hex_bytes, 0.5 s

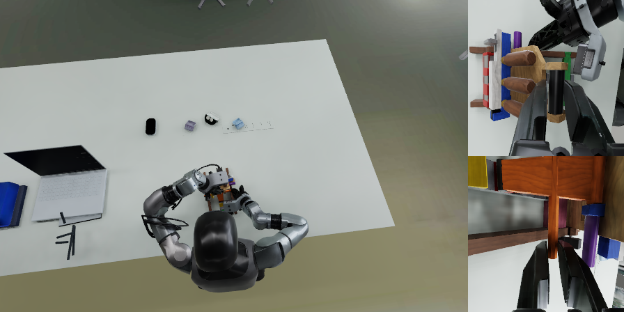R -5 1029 245, -47 64 60, -15 -73 66, 8. L -62 911 217, 49 87 -5, 19 -16 -97, 15. Camera 1083, 0 93 38, 100 0 0

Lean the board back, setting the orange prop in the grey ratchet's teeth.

8057EE8047E97FF7F8FFF7F18168187F37E580AFFF
